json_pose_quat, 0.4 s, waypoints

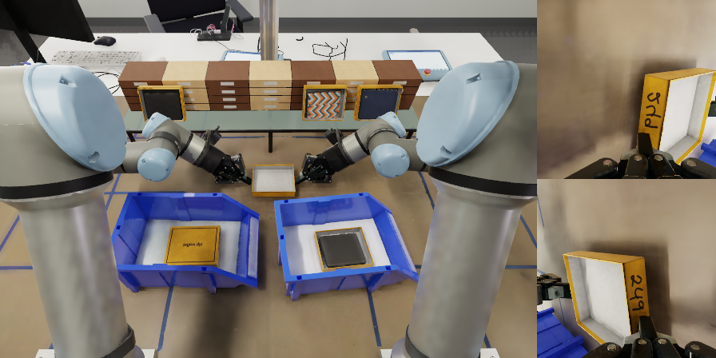R 574 -93 30, -9 77 -64, -10 -64 -76, 0. L 574 62 29, -8 -76 -64, 11 -65 76, 0. Camera 0 0 759, 62 0 -78, 0 -100 0
{"right": {"position": [0.574, -0.093, 0.030], "rotation": [0.422, -0.904, 0.024, 0.061], "gripper": 0.000}, "left": {"position": [0.574, 0.062, 0.029], "rotation": [0.420, 0.905, 0.030, -0.061], "gripper": 0.000}}

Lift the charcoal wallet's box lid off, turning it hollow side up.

{"right": {"position": [0.574, -0.099, 0.021], "rotation": [0.421, -0.904, 0.026, 0.065]}, "left": {"position": [0.573, 0.068, 0.021], "rotation": [0.420, 0.905, 0.032, -0.064]}}
